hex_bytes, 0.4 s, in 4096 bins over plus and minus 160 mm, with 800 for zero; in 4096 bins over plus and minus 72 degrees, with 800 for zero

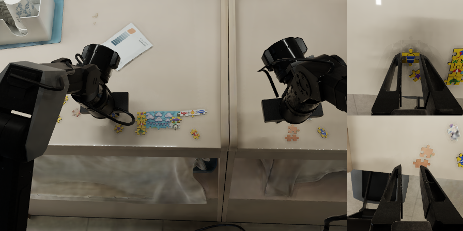R 167 791 375, -1 98 20, 100 0 7, 18. L -214 840 430, 0 98 20, 100 0 0, 19. Camera 862, -8 89 44, 100 8 0

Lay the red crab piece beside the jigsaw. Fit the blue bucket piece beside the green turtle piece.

800800800800800800CDC70BAA473E7FF8037FCD7F
